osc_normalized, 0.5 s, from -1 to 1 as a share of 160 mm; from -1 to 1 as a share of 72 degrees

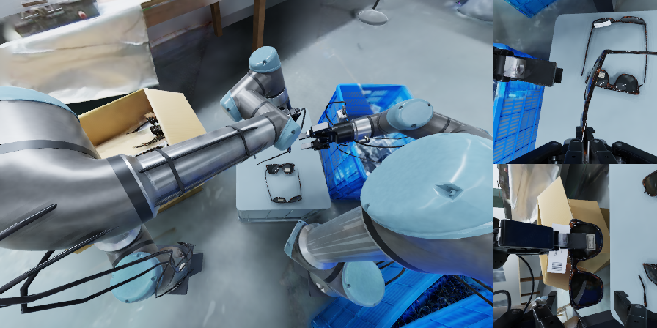R 437 -198 594, -3 92 -39, 1 -39 -92, 68. L 503 -150 583, 2 -38 -92, -19 91 -38, 6. Camera 72 6 1129, 45 1 -89, 1 -100 0

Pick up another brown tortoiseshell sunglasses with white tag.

[-0.001, -0.003, -0.001, 0.000, 0.000, 0.000, -0.54, -0.001, -0.002, -0.002, 0.000, 0.000, 0.000, 1.00]
